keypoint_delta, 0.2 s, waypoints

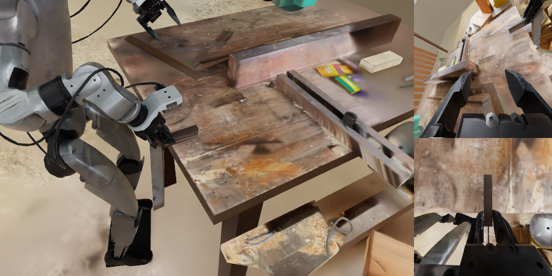R -80 467 483, 50 82 28, 47 2 -88, 14. L -96 340 753, 66 47 -58, -73 56 -39, 55. Camera 497, 0 70 72, 100 -1 0

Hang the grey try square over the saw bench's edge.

R500499499508500487495499511 L500500500496503498503498501
